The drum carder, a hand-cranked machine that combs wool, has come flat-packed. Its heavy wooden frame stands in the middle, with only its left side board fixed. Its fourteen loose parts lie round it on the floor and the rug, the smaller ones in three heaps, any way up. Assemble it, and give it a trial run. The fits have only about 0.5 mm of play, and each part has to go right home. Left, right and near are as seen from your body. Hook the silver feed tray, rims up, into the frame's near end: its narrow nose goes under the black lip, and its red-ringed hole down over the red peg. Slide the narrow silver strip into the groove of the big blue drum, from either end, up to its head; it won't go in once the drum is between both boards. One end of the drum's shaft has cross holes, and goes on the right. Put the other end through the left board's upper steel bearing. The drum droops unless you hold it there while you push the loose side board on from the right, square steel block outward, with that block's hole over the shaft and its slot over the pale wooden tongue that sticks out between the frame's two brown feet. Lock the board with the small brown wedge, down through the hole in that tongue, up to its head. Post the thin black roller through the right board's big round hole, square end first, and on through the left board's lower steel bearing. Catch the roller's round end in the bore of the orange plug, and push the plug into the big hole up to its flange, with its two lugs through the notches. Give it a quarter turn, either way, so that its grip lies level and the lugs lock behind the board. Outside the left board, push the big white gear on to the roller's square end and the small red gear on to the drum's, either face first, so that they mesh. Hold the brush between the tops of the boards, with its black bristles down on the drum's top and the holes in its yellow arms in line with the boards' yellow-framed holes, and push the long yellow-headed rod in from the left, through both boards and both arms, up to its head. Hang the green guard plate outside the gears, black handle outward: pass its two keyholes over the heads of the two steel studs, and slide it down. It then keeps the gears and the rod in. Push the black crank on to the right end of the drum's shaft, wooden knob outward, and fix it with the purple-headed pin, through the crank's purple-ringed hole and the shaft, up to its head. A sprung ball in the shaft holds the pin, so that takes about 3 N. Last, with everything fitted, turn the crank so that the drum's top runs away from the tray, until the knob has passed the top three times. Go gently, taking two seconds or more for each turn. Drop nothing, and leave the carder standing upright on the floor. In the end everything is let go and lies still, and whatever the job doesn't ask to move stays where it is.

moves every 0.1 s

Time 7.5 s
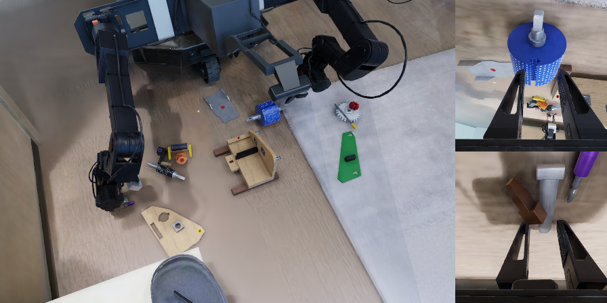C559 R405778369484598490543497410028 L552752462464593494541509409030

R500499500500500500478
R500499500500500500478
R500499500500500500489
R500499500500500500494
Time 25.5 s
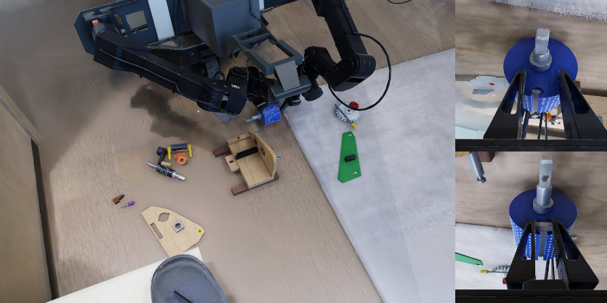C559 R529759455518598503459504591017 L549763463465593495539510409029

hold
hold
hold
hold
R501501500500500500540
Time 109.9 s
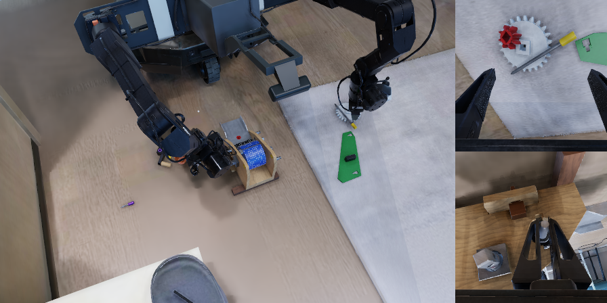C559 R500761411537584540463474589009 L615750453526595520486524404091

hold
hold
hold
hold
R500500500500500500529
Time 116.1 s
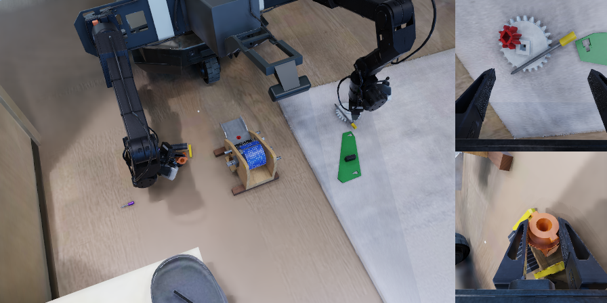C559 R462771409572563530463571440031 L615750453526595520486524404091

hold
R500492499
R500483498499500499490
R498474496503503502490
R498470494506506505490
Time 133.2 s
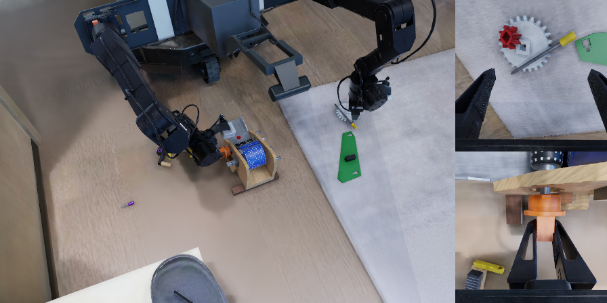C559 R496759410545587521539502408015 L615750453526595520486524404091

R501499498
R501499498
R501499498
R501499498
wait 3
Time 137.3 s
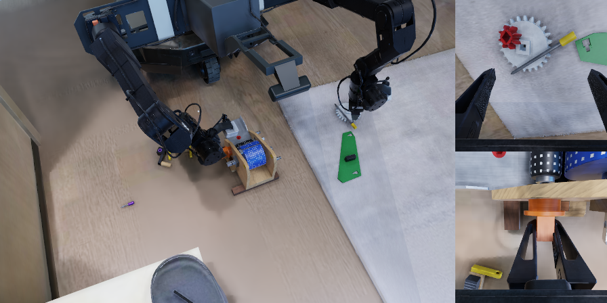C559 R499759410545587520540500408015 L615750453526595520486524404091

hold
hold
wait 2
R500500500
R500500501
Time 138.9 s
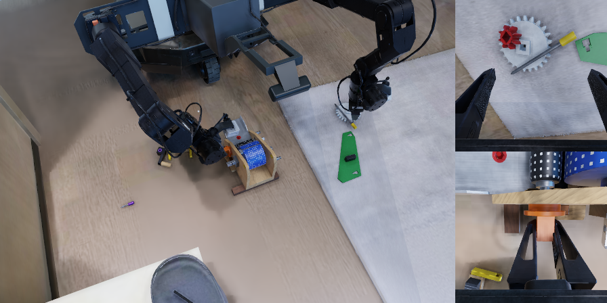C559 R500759411546587520539500408015 L615750453526595520486524404091

hold
hold
hold
hold
R502500500
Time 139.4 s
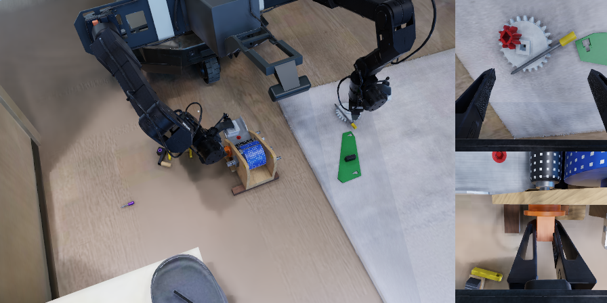C559 R500759411545587520539500408015 L615750453526595520486524404091

R503500500499500500490
R504500500
R504500501
R503500501
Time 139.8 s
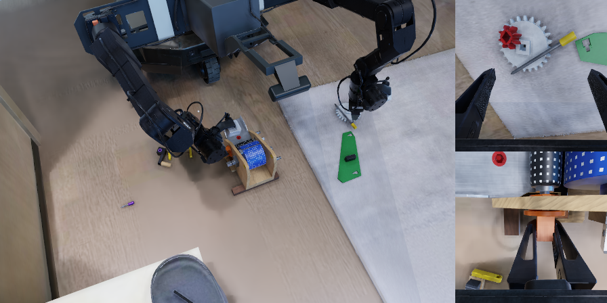C559 R501759411545587519540500408015 L615750453526595520486524404091

R503500500
R504500501499500499490
R505500500
R505500501
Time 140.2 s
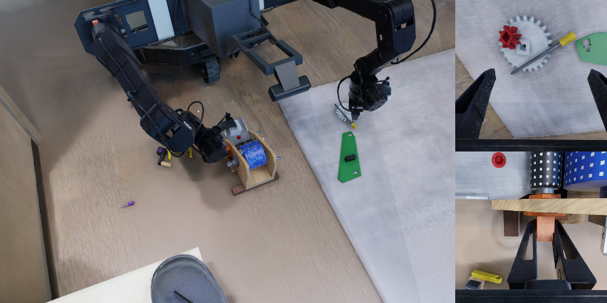C559 R501759411545588519540499408015 L615750453526595520486524404091

R504499501
R500500500500500500490
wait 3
R501500500503503497508
R502501500506505494500
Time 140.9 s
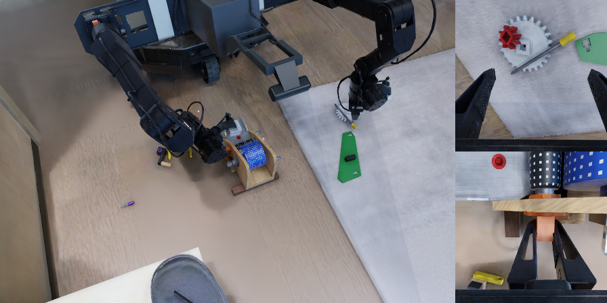C559 R501759411546586520537501407015 L615750453526595520486524404091

R502500500510509491500
R502499499514513489500
R502499497518516487500
R501500495521518487500
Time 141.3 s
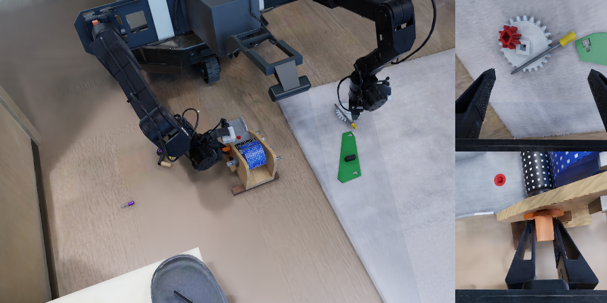C559 R501759411562573528521518404018 L615750453526595520486524404091

R501500495525519488500
R502500494527519489500
R502500494529518490490
R503500493531517491491
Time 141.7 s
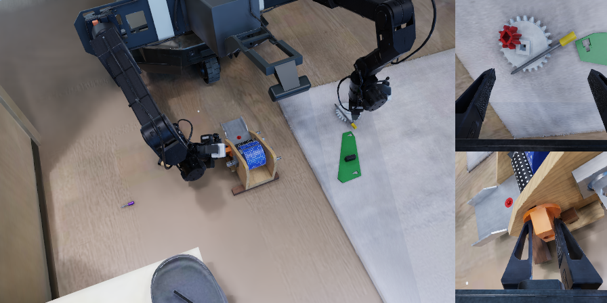C559 R501759411579551535502554416022 L615750453526595520486524404091

R503501494531515491491
R503502495532513492491
R503502495531510493490
R502502496531508493490
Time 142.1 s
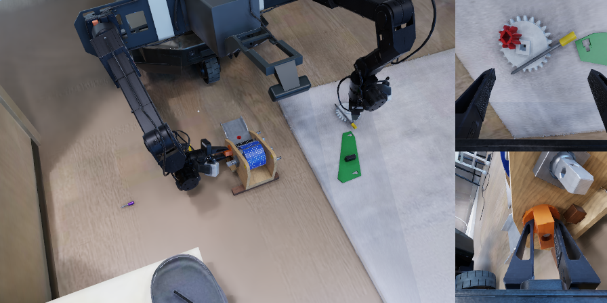C559 R502759410589525538496587451019 L615750453526595520486524404091

R502503496529507498493
R502503497527506503494
R502503499523504507495
R502502498516503506500
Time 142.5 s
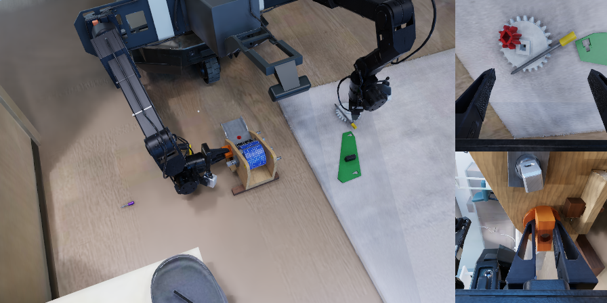C559 R502760409591515539489599488016 L615750453526595520486524404091

R501501498512503505506
R501501499509502504500
R502500499504501502500
hold
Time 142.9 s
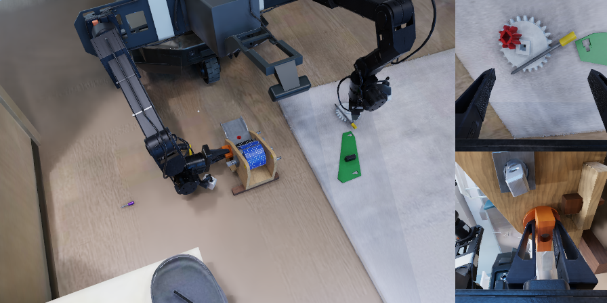C559 R502760409591515539484599499016 L615750453526595520486524404091

hold
hold
R501500499500500500521 L501502501501506502460
R501500499500500500521 L501505503502511504460
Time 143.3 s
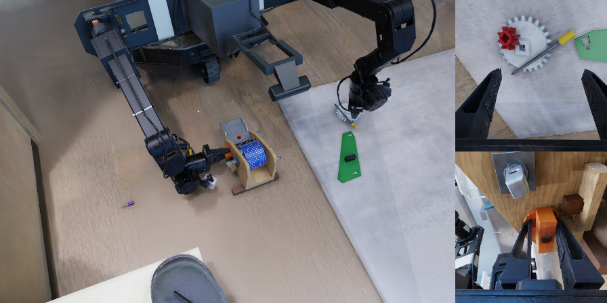C559 R503760410591515539484599499029 L615750452525595519480524405069

R500500499500500500513 L502507507503518506469
L502509511505524509488
R491499496 L503510513506529510500
R484497492499500500500 L505510513505533511500
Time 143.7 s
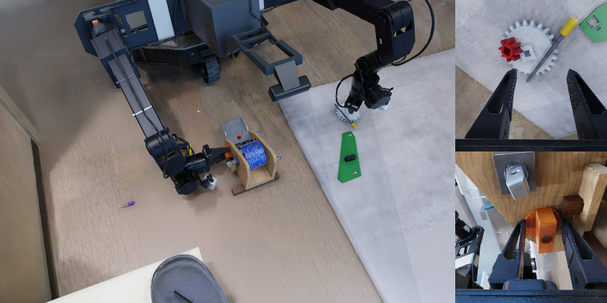C559 R502760409591515539484599499036 L616754455519597515442523422048

R475497488500501502500 L504509514504535511500
R470497488501501504500 L505508515503535510500
R467503489505504515500 L505507515502535509500
R466508490509507524500 L505507515502535509500
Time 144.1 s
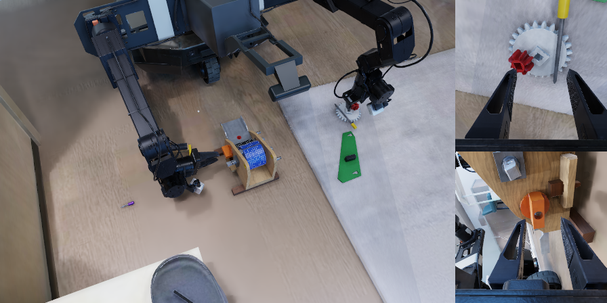C559 R491760404590525536471596505036 L617757459511599509408514464048

R470505495512509530500 L505506515501535508500
R473501499513511533500 L505505514500535508500
R480492505513512532500 L505503514499535507500
R485488510512513531500 L505502514499536506500
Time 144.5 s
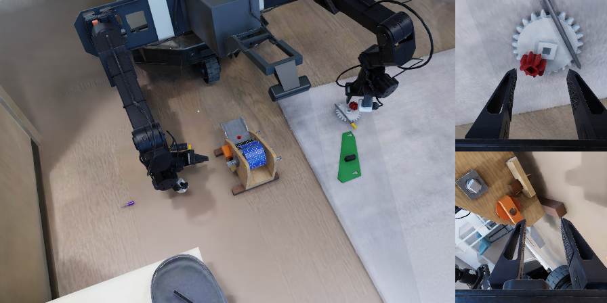C559 R481762404575559530434570528036 L619758463504600504401503516048

R489482516511514529500 L506501514498536505500
R490479518510514527500 L505500514497536505500
R490477520509515525500 L505499514496534504500
R489478520508516525500 L504499513496532503500
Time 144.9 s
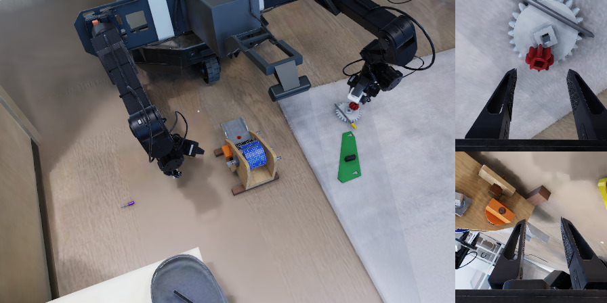C559 R476756409552582524422534552036 L620758467498600497423500564048

R488480520506518524500 L504498511497526502500
R488482519504519523500 L503498510497522502500
R488491519503520522500 L502499507498515501500
R488498518502522522500 L502499507499510500500
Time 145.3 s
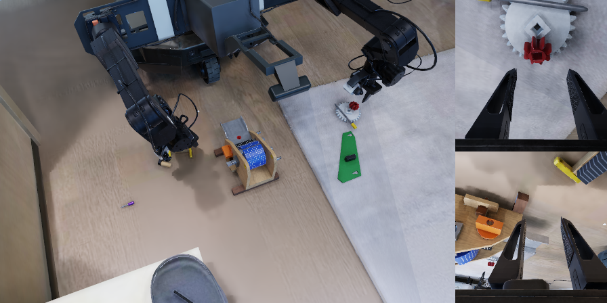C559 R470752415527595515435506575036 L621758469494600494444502583048

R489512516500524521500 L500499503499505500500
R490522519499525521500 L500500503
R488529519497524520500 L500500502
R489530518495522517500 L500500502
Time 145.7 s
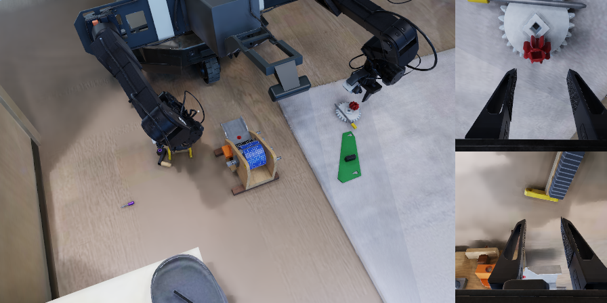C559 R465760420501600506467495594036 L621757470495600493447503585048

R486523515495518515500
R485514512495514513500
R488504506496509509500
R492499503497505506500
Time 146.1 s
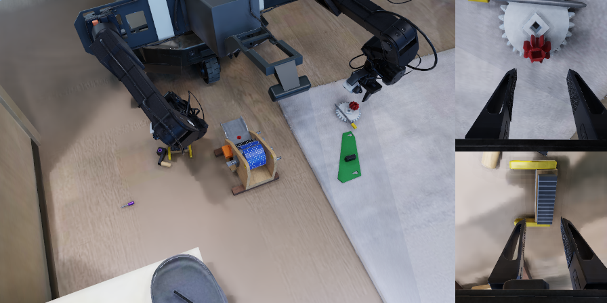C559 R460764423486599500486498599036 L622757470495600493447503585048

R495498503498502503500
R498500503
R498500503
R498500502
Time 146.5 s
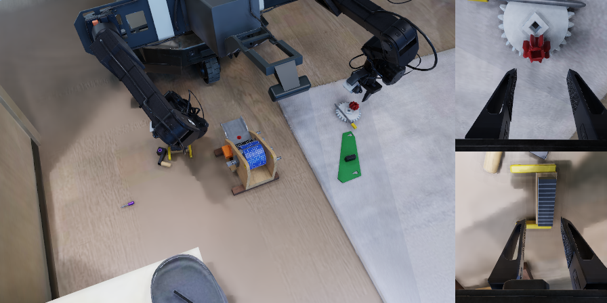C559 R459764423484599499487499599036 L622757470495600493447503585048

R498500502
R498500502
R499500502
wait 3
L499508497501500500500
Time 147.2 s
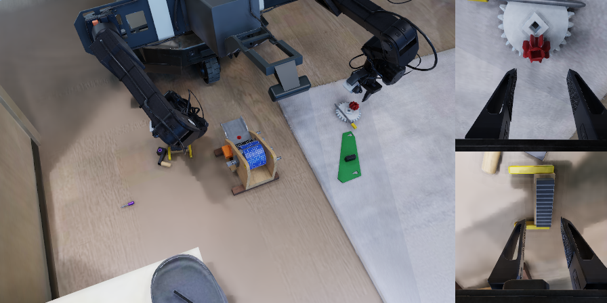C559 R459764424484599499487499599036 L622758470495600494447502584048

L498515494
L498521491501500501500
L498522491
L499520494
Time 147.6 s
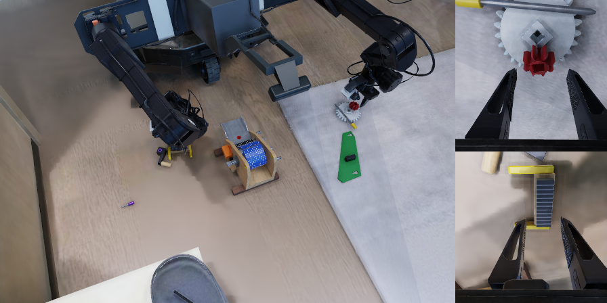C559 R459764424484599499487499599036 L621764468494600496446501584048

L499517496
L500513497
L500510496
L500506496
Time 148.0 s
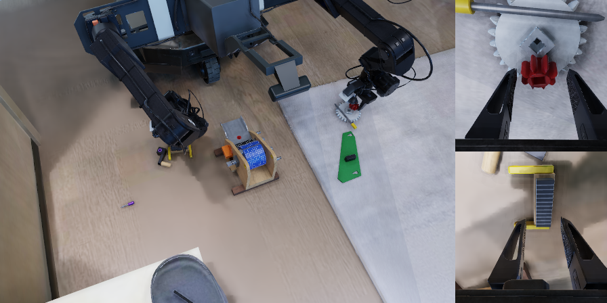C559 R459764424484599499487499599036 L621769468494600496446500584048

L500503497
L500501497
L500501497
L500501497
L500501497
L500501498
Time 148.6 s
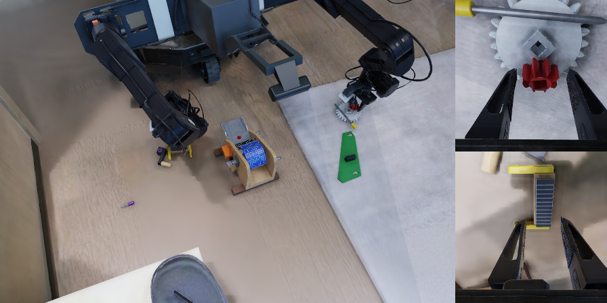C559 R459764424484599499487499599036 L621769468494600496446500584048

hold
L500500499500500500474
L500500499500500500474
L500500500500500500484
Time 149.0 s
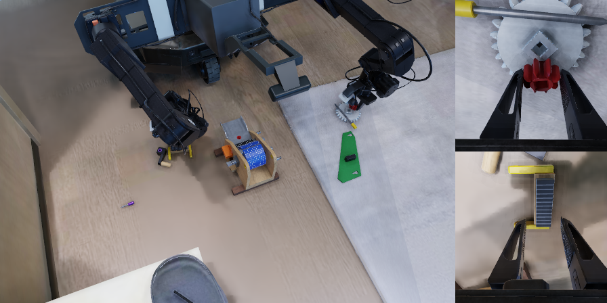C559 R459764424484599499487499599036 L621769468494600495446501584033

L501500499500500500489
L500500500500500500489
L501500499500500499489
hold
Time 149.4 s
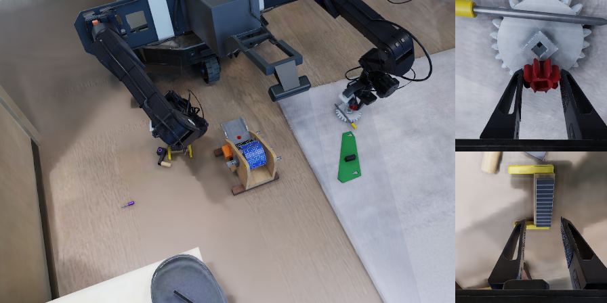C559 R459764424484599499487499599036 L621769468494600496446500584033

hold
hold
hold
L500491500
L500483500
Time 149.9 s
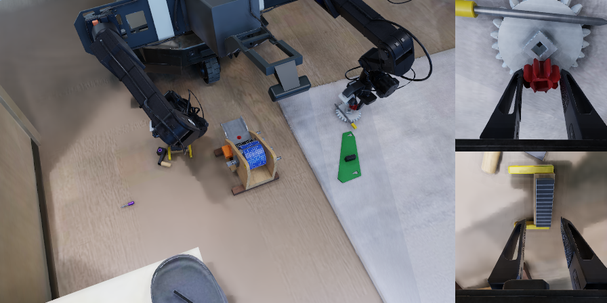C559 R459764424484599499487499599036 L621768467494600496446501584033

L494474496498501503490
L489470493497501506490
L474476481492501512490
L461484471487502517490
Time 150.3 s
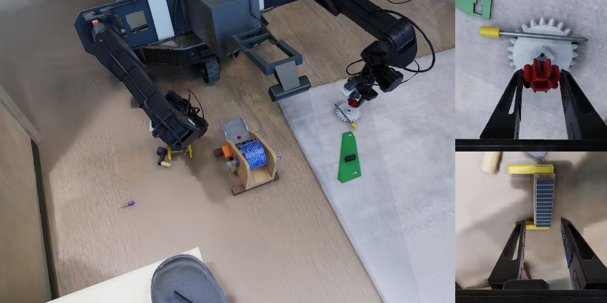C559 R459764424484599499487499599036 L614759461483598487447502585033

L453492465485504521490
L451496464484505521490
L452498462483507520490
L453499462482508520490
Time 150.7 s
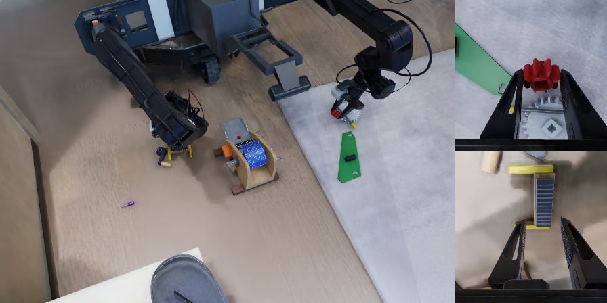C559 R459764424484599499487499599036 L595757447455584468453508588033

L452501463482509520490
L452503463482510518490
L451505464481510517490
L450506465480510516490
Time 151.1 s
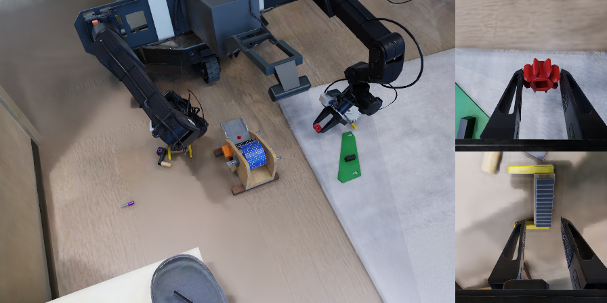C559 R459764424484599499487499599036 L577758432433560457461520590033

L448508468481509515490
L447507470481508515490
L449503474482507514490
L451500478484507513490
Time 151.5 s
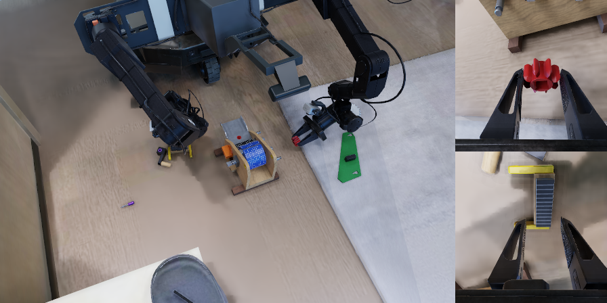C559 R459764424484599499487499599036 L557759421419535453465535587033

L459495484487506512490
L466491488489504510490
L477492494492503507490
L484493496495503506490
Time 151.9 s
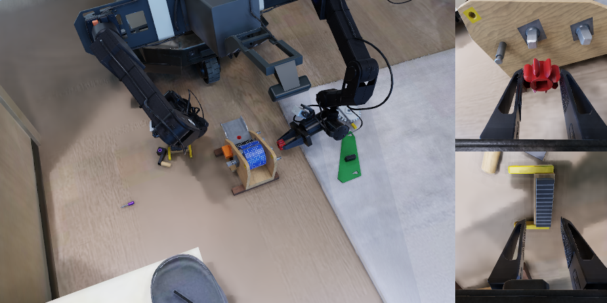C559 R459764424484599499487499599036 L545756416413518454465543583033

L493496498497501503490
L498499500
L499500502
L499501503
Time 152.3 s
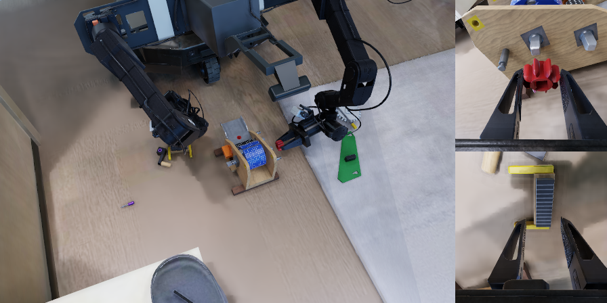C559 R459764424484599499487499599036 L544756416413516454464545582033

L499500502
L499500502
L499500502
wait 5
L497496496
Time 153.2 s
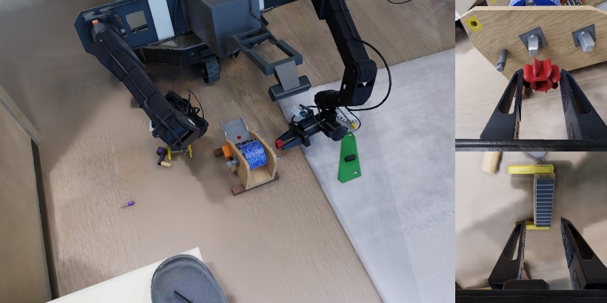C559 R459764424484599499487499599036 L544756416413516454464544582033

L494493491499501499490
L493494492
L494496493499501499490
L497500496
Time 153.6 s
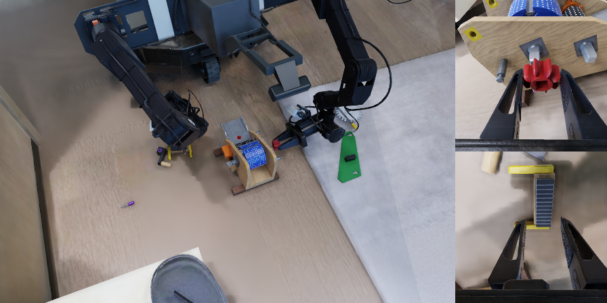C559 R459764424484599499487499599036 L541754415412516456466543583033

L500500496
L502500496
L502500496
L502500497
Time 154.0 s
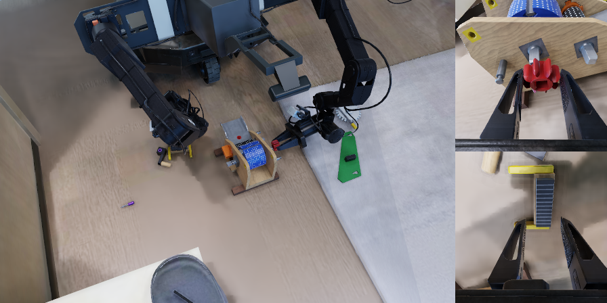C559 R459764424484599499487499599036 L541754415412516456466543584033

L502500497
L502500498
L501499498
hold
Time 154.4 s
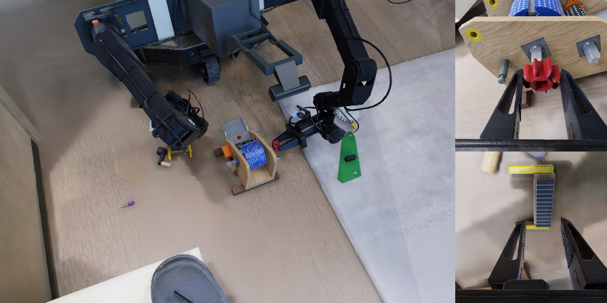C559 R459764424484599499487499599036 L541754414412516455466544583033

hold
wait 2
L500499499499499500490
L499498497
L498499498
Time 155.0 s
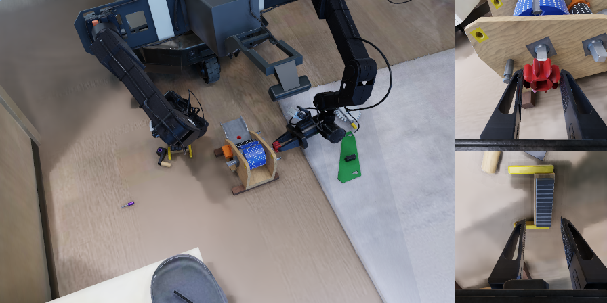C559 R459764424484599499487499599036 L541754413413516454466546582033

L498499500
hold
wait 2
L497500500
L496500500
